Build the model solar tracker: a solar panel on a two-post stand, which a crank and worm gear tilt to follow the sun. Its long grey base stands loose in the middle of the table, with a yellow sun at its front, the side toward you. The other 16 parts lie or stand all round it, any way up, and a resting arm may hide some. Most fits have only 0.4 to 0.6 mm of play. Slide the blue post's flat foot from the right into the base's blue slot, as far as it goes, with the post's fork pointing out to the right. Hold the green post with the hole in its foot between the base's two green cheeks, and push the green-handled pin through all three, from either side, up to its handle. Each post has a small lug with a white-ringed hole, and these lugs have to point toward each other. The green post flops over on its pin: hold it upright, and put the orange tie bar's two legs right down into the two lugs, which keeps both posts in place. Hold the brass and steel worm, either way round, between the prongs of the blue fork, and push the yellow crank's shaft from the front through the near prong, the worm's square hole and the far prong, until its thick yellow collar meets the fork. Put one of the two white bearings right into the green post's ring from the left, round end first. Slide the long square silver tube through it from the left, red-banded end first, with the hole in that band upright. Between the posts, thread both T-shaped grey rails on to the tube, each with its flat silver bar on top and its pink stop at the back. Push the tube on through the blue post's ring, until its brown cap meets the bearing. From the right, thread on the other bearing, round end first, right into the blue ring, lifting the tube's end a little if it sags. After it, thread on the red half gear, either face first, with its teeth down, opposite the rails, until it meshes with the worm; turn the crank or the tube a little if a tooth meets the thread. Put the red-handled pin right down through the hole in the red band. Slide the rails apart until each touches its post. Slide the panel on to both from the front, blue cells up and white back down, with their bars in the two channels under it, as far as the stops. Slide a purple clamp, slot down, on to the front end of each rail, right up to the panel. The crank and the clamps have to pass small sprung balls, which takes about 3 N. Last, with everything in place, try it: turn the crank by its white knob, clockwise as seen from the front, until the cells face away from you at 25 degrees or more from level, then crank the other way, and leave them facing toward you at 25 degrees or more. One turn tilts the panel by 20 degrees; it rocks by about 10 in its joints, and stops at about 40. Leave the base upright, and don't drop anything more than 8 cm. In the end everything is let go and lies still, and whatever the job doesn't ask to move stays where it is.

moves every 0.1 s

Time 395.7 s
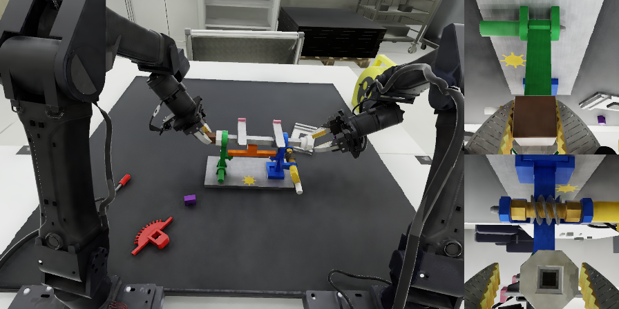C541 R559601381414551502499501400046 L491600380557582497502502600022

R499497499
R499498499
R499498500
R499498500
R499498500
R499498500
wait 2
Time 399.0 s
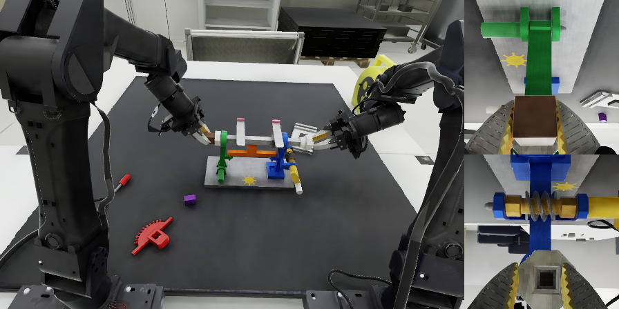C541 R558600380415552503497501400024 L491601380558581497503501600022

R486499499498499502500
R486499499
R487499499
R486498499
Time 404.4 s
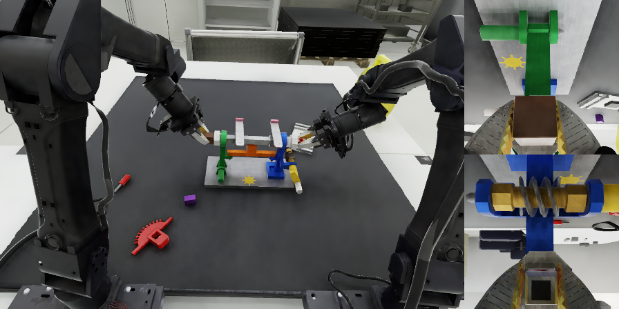C541 R548601380416554503496500400018 L490600380557582499501501600022

R500497502501498503500
R501498503501499503500
R501498504501499503500
R501499504500499503500
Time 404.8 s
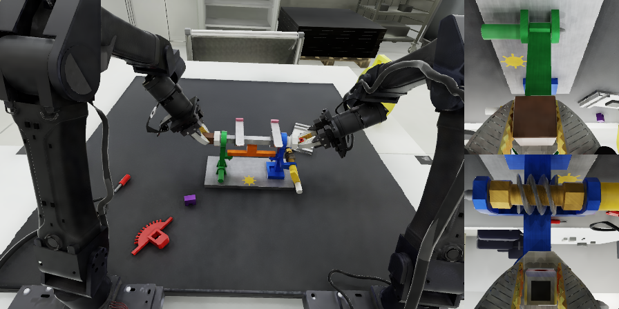C541 R548600380416554503497500400018 L490601380558581498502501600022

R501499504500500503500
R501499505
R501500506
R501500506
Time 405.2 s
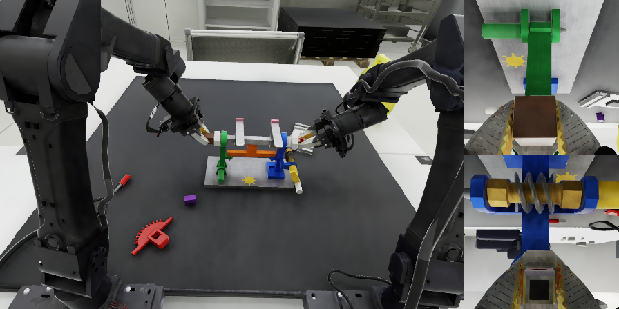C541 R548600379416554502498500400018 L490601380558581498502501600022

R501500506
R501500504
R501500503
R501500502
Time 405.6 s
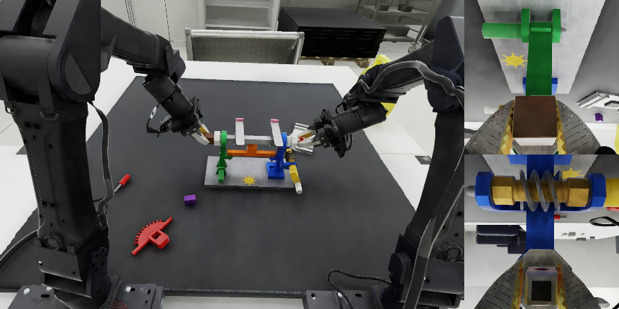C541 R548600380414552502498500400018 L490600380558581498501502600022

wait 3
R498500500
R495500499500499501500
R495500499
R494500499
R493500499
R491500499499499501506
R490500498500499501506
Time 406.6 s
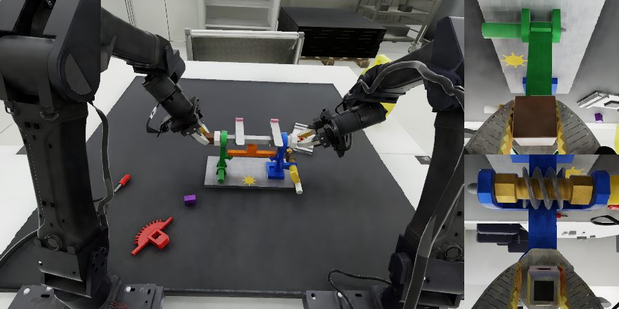C541 R548600381414551502497500400021 L490600380558581498500502600022

R488500498
R487501497
R488501495
R488501495
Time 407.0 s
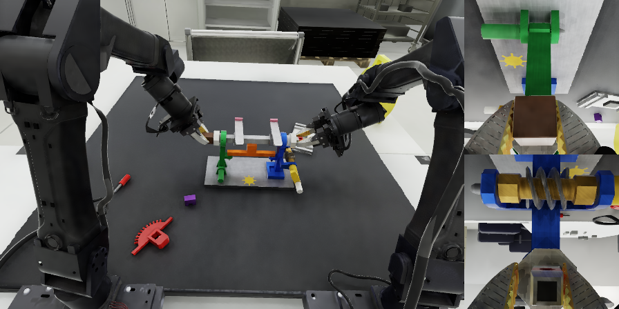C541 R547600381414551503497500400024 L490600380558581499500502600022

R488501495
R488501494
R489501494499497501500
R489501494499497501500
R488501495
R488501495
R486500494499497502500
R483499493499496503500
R482498493499496504500
R481496493499496504500
R480495493499496505500
R479494493499496506500
R479494493499496506500
R479494493499496506500
R480495494500496505500
R482496495500497504500
R484498495500497503500
R486499495500497502500
R486499495500497502500
R486499495500497502500
R486499495500497502500
R485499496500497502500
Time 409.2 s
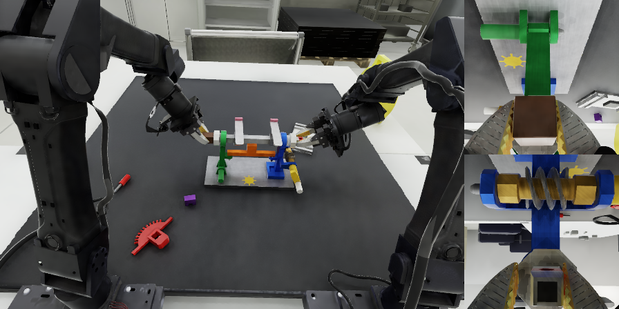C541 R547600381414551503497500400024 L490600380558581499500501600022

R486499496500497502500
R486499495500497502500
R485499496500497502500
R486499496500497502500
R486499493500497502500
R486499492500497502500
R486499492500497502509
R486500492500497502509
R486500490499497502500
R486500489498497502500
